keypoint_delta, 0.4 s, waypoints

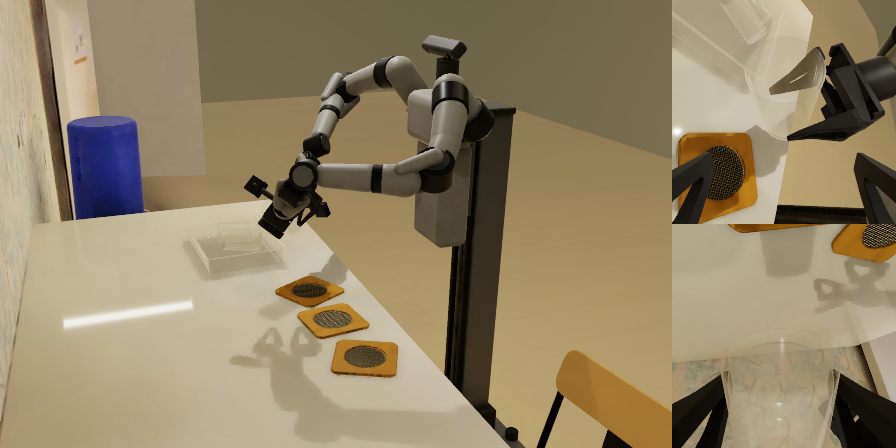R -120 657 1820, -34 69 -64, 76 -21 -62, 62. L -129 594 1712, -8 44 90, 59 -70 40, 89. Camera 852, 0 34 94, 100 0 0

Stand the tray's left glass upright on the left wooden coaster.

R502498497510496489492501505 L498495500503495502497501501
